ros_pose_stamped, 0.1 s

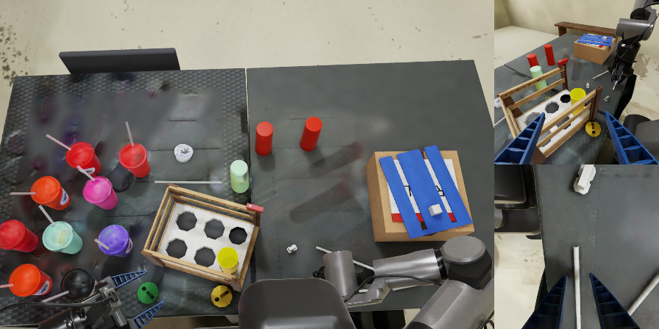R 192 -192 35, 0 -1 -100, 100 3 0, 29. L 184 249 317, 50 -80 -34, -85 -53 0, 75. Camera 67 30 1308, 38 -1 -92, -3 -100 -1
right_pose: {position: {x: 0.1921, y: -0.1918, z: 0.0350}, orientation: {x: 0.696, y: 0.718, z: -0.003, w: 0.005}}
right_gripper: {position: 0.0288}
left_pose: {position: {x: 0.1836, y: 0.2490, z: 0.3174}, orientation: {x: 0.717, y: -0.395, z: 0.502, w: 0.279}}
left_gripper: {position: 0.0749}

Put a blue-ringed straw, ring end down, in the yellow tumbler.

right_pose: {position: {x: 0.1914, y: -0.1917, z: 0.0183}, orientation: {x: 0.695, y: 0.719, z: -0.004, w: 0.004}}
right_gripper: {position: 0.0277}
left_pose: {position: {x: 0.1835, y: 0.2489, z: 0.3174}, orientation: {x: 0.717, y: -0.395, z: 0.502, w: 0.279}}
left_gripper: {position: 0.0759}
